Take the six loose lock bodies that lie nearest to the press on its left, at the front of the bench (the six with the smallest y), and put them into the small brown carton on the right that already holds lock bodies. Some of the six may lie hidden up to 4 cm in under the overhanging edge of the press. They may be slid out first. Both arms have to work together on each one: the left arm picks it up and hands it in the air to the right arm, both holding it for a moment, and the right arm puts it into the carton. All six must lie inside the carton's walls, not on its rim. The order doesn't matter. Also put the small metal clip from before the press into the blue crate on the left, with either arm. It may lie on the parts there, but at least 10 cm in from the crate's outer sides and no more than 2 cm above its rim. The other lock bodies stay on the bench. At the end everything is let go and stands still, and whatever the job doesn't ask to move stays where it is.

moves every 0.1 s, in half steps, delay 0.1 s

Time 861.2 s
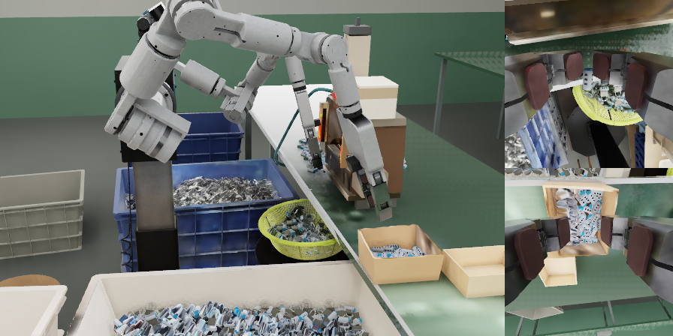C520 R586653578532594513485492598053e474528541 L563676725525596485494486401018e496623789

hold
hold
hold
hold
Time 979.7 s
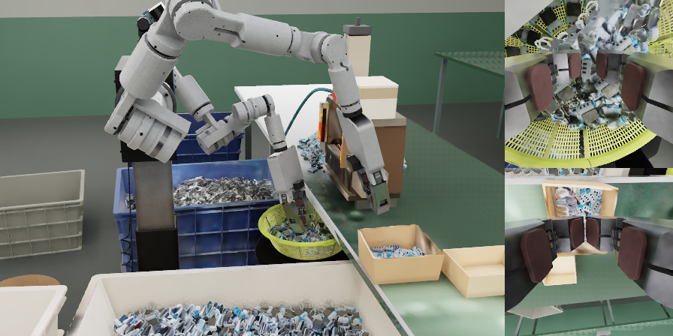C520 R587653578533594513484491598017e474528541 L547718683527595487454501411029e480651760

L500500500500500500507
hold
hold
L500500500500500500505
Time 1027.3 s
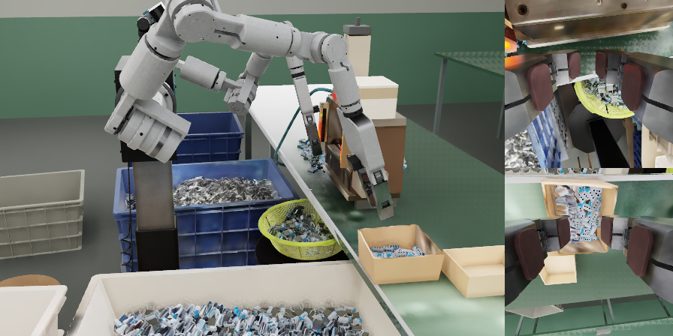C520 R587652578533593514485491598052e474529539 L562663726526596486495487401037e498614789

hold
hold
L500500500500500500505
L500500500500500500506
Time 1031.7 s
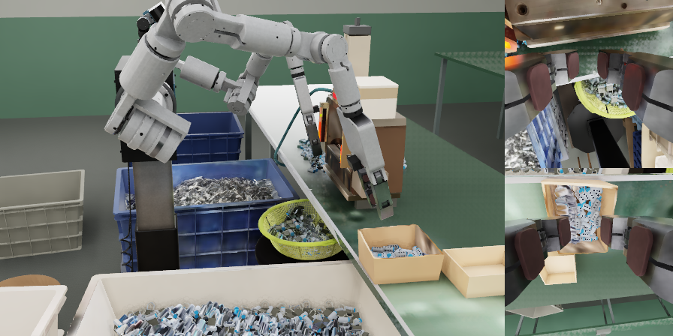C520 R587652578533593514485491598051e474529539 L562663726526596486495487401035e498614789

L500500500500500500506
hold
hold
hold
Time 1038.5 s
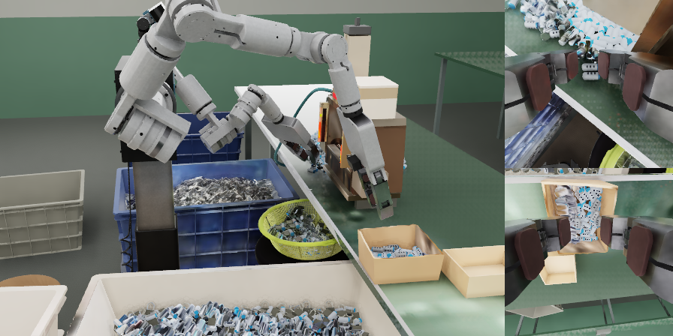C520 R587652578533593514485491598051e474529539 L560682764547571553573502431039e482651768

hold
L500500500500500500507
hold
hold
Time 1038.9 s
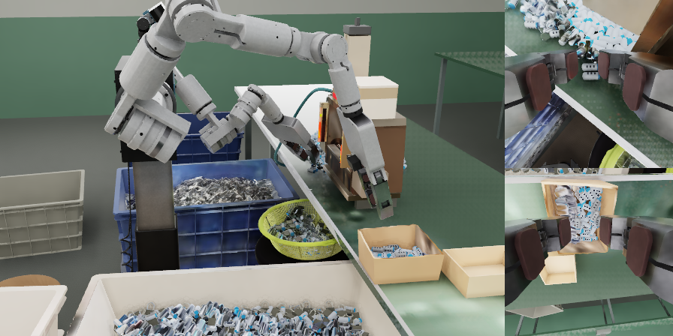C520 R587652578533593514485491598052e474529539 L560682764547571553573502431038e482651768

hold
L500500500500500500507
hold
hold
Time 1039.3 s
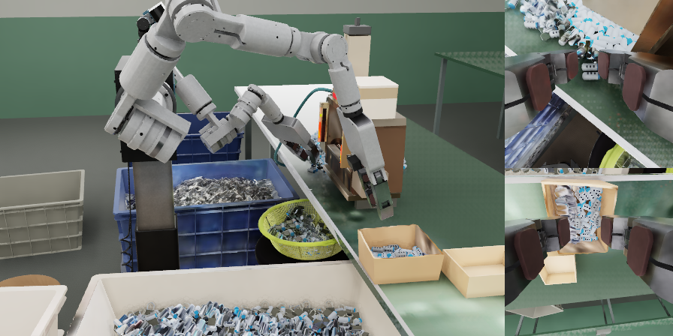C520 R587652578533593514485491598053e474529539 L560682764547571553573502431037e482651768

hold
L500500500500500500507
hold
hold
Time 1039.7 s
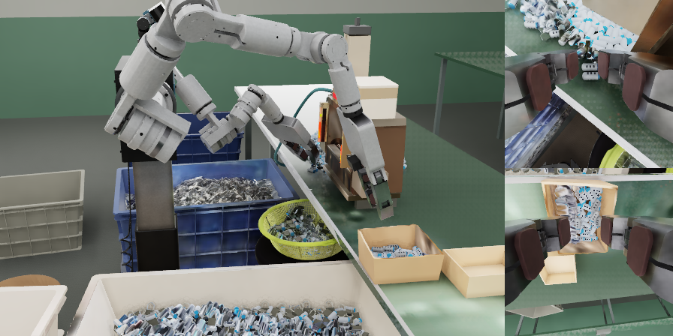C520 R587652578533593514485491598052e474529539 L560682764547571553573502431035e482651768

L500500500500500500505
hold
hold
hold
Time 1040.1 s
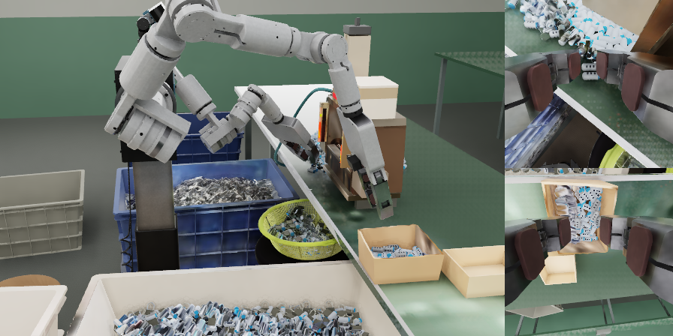C520 R587652578533593514485491598052e474529539 L560682764547571553573502431033e482651768

L500500500500500500507
hold
hold
hold
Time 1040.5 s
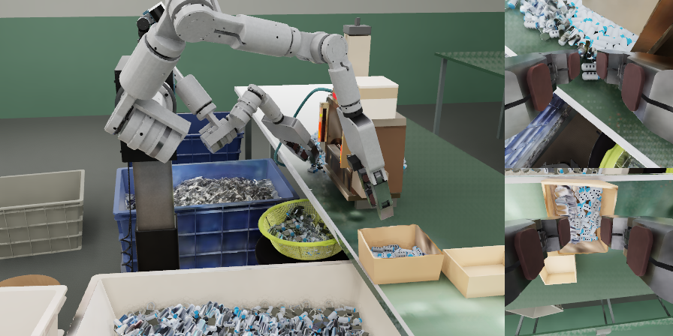C520 R587652578533593514485491598053e474529539 L560682764547571553573502431034e482651768

L500500500500500500507
hold
hold
hold
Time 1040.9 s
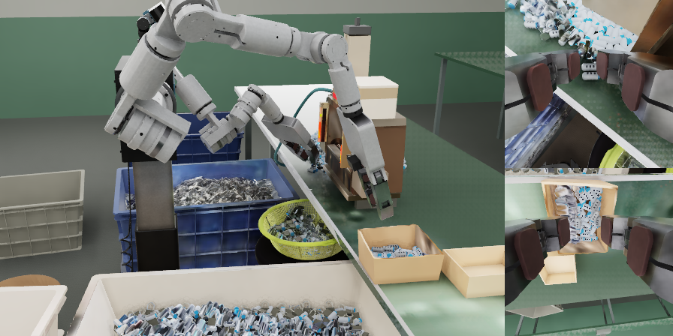C520 R587652578533593514485491598052e474529539 L560682764547571553573502431033e482651768

L500500500500500500508
hold
hold
hold
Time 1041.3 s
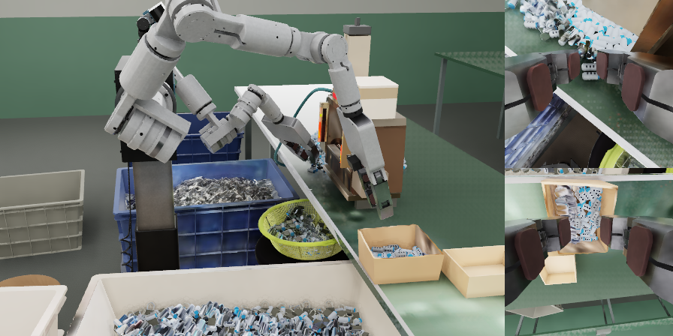C520 R587652578533593514485491598051e474529539 L560682764547571553573502431033e482651768

L500500500500500500508
hold
hold
hold
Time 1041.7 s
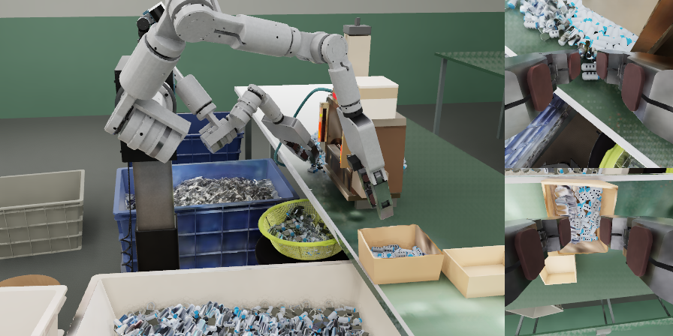C520 R587652578533593514485491598052e474529539 L560682764547571553573502431033e482651768

L500500500500500500508
hold
hold
hold
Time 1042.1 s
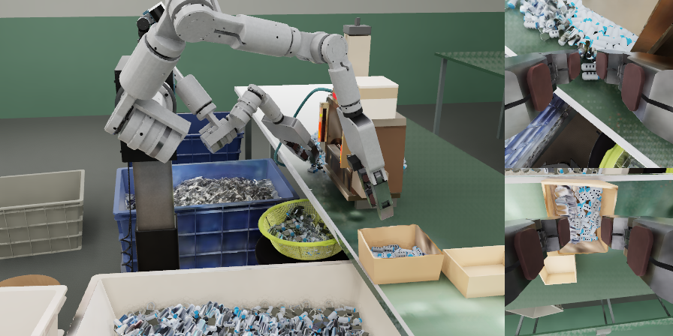C520 R587652578533593514485491598053e474529539 L560682764547571553573502431033e482651768

L500500500500500500508
hold
hold
hold
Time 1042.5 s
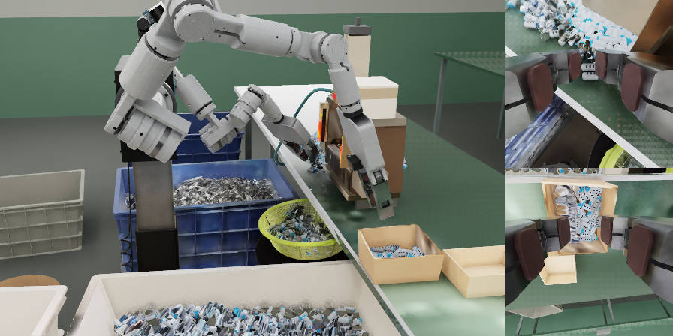C520 R587652578533593514485491598052e474529539 L560682764547571553573502431034e482651768

hold
hold
hold
L500500500500500500505
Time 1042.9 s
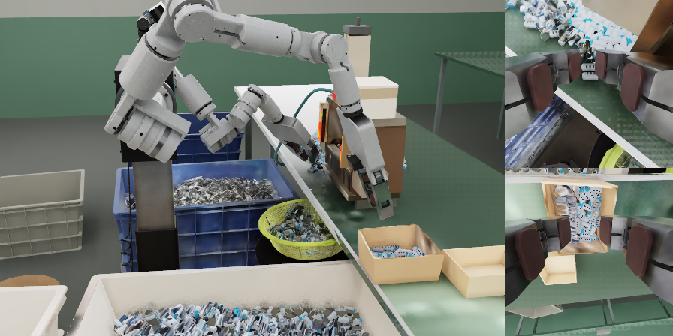C520 R587652578533593514485491598052e474529539 L560682764547571553573502431034e482651768

hold
hold
hold
L500502500500500500484
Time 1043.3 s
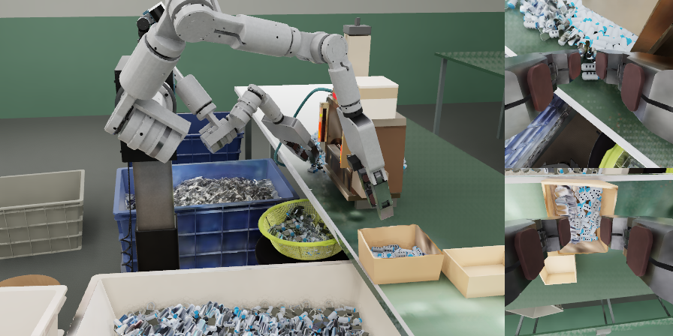C520 R587652578533593514485491598053e474529539 L560682764547571553573502431032e482651768

L500502502500500500487
L503510508
L506520515
L506524517
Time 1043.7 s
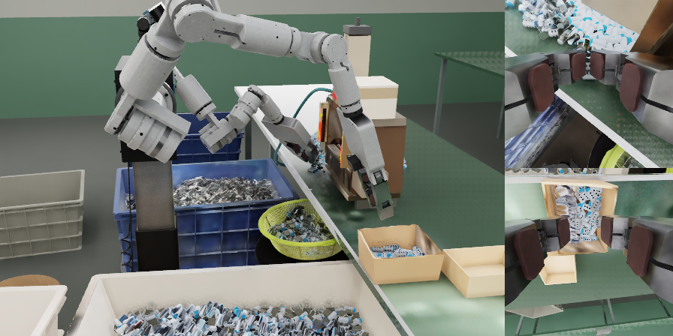C520 R587652578533593514485491598052e474529539 L560683764547571553573502431018e482652769

L502516512e486520500
L501512506e485518492
L502518500
L502512500
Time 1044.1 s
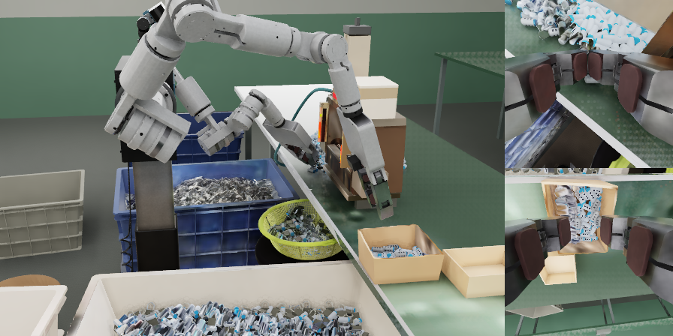C520 R587652578533593514485491598051e474529539 L561687767547571553573502432017e480655770

L500510502
L500508500
L500508500
L500506500e487512490
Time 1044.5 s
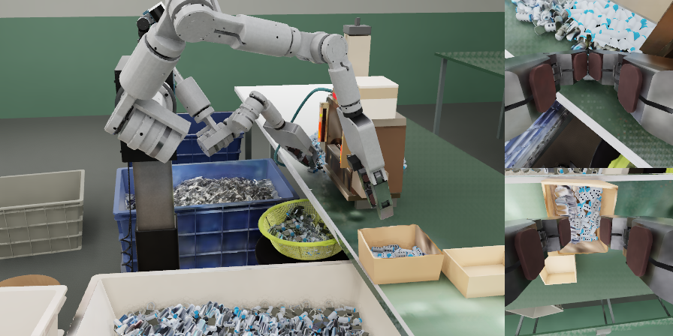C520 R587652578533593514485491598052e474529539 L562689766547571552573502431017e479656770

L500506500e488512488
L496506489
L492502483
L491500480
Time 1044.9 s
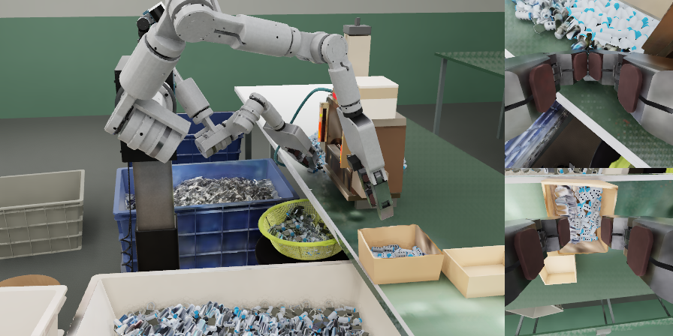C520 R587652578533593514485491598053e474529539 L561689766547571553573502432017e477657768

L493500481
L493502479
L493502479
L496500487
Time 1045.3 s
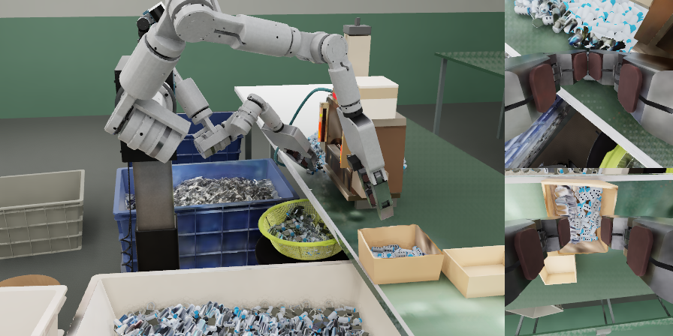C520 R587652578533593514485491598052e474529539 L560689762547571553573502432017e477657765

L496500489
L494502487e490506482
L496502487e488506482
L497500492
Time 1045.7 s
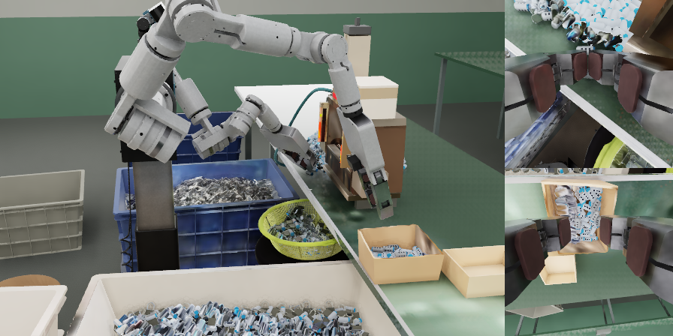C520 R587652578533593514485491598052e474529539 L559689759547570553573502432017e476657762

L498496498
L500488500
L500482500
L500476498500500500521
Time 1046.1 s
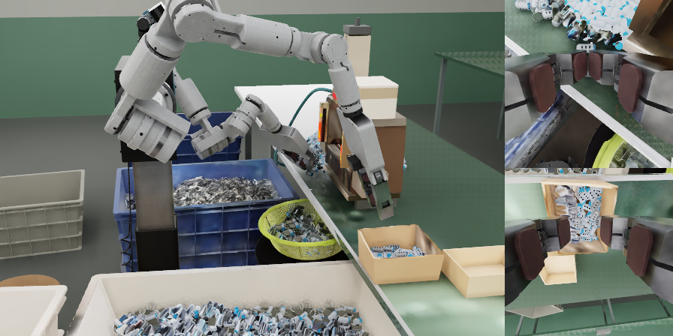C520 R587652578533593514485491598053e474529539 L558689759547571553573502432017e475657761

L500474498500500500521
L502480498500500498505
L502490498
L500494498
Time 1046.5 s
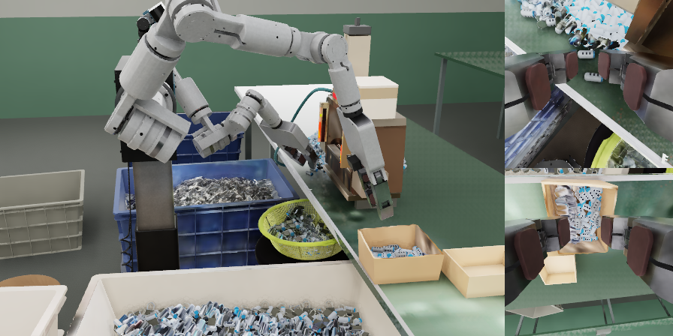C520 R587652578533593514485491598052e474529539 L558685759547571553574503432037e477655760

hold
L500498500500500500507
hold
hold
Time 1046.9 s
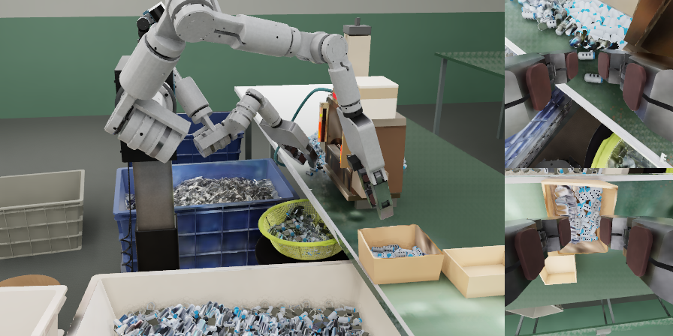C520 R587652578533593514485491598051e474529539 L558684759547571553573503432039e477654760

hold
L500500500500500500507
hold
hold
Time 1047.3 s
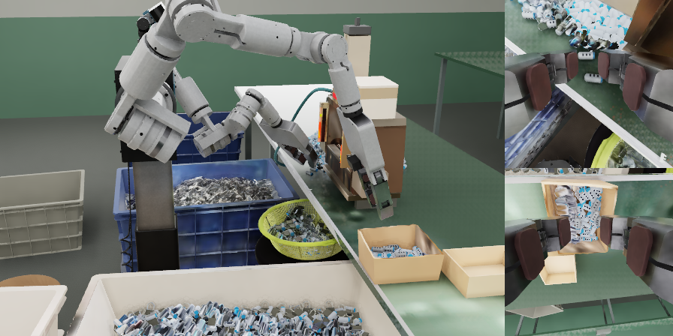C520 R587652578533593514485491598052e474529539 L558684759547571553573503432039e477654760

hold
L500500500500500500506
hold
hold
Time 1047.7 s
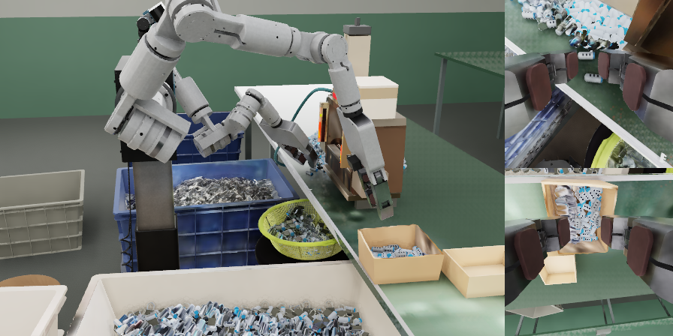C520 R587652578533593514485491598053e474529539 L558684759547571553573503432040e477654760

hold
hold
L500500500500500500507
hold
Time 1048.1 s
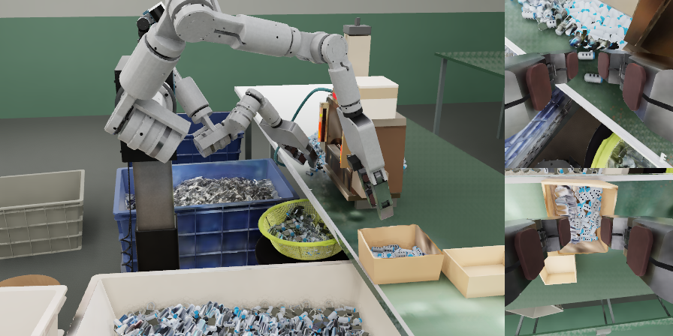C520 R587652578533593514485491598051e474529539 L558684759547571553573503432040e477654760

hold
hold
L500500500500500500506
hold
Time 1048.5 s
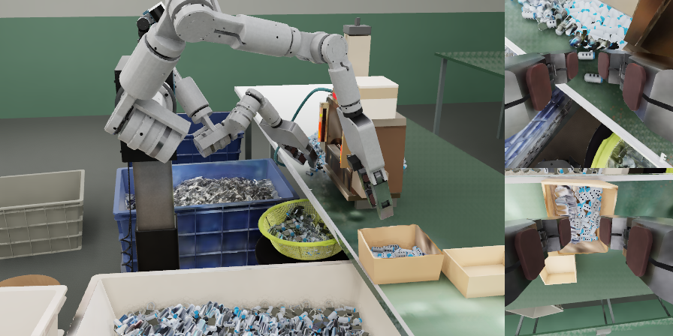C520 R587652578533593514485491598052e474529539 L558684759547571553573503432040e477654760

hold
L500502500500500500505
hold
hold
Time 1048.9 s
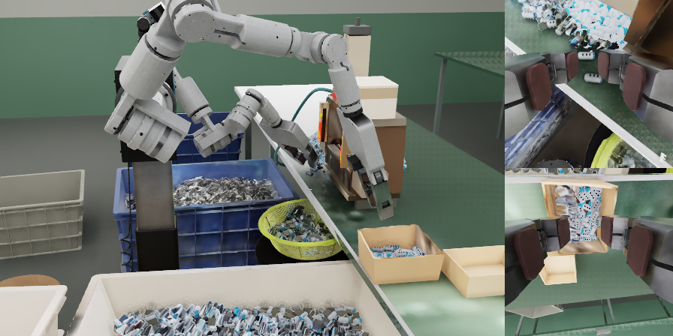C520 R587652578533593514485491598053e474529539 L558684759547571553573503432040e477654760

hold
hold
L500500500500500500506
hold
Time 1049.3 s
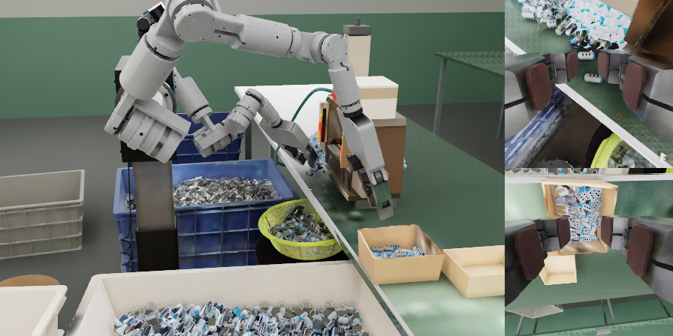C520 R587652578533593514485491598052e474529539 L558684759547571553573503432039e477654760

hold
L500500500500500500507
hold
hold
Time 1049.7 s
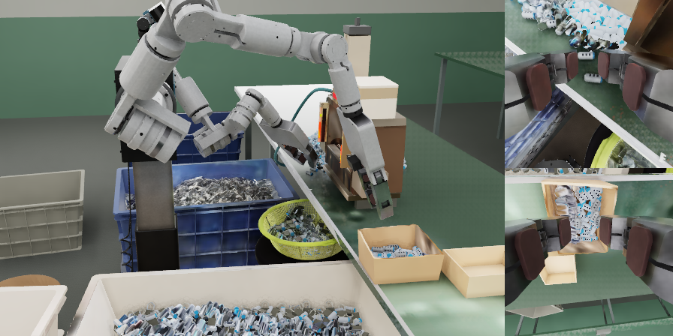C520 R587652578533593514485491598052e474529539 L558684759547571553573503432037e477654760

hold
L500500500500500500507
hold
hold
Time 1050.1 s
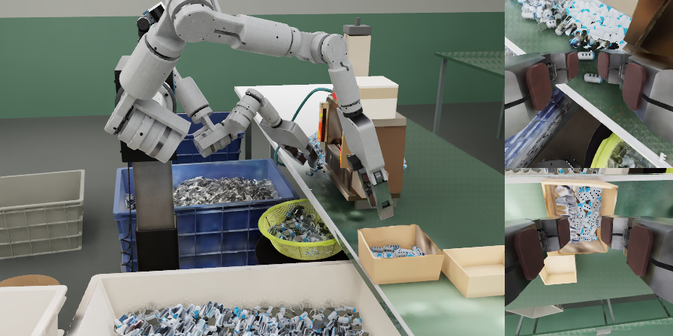C520 R587652578533593514485491598053e474529539 L558684759547571553573503432037e477654760

hold
L500500500500500500505
hold
hold
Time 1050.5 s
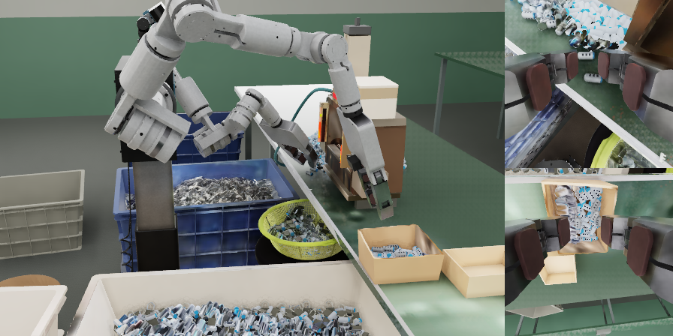C520 R587652578533593514485491598052e474529539 L558684759547571553573503432036e477654760

L500500500499502504500e504496503
L500502502498510512505e509492509
L501500504497518520500e516486518
L502498502496526528500e523478524
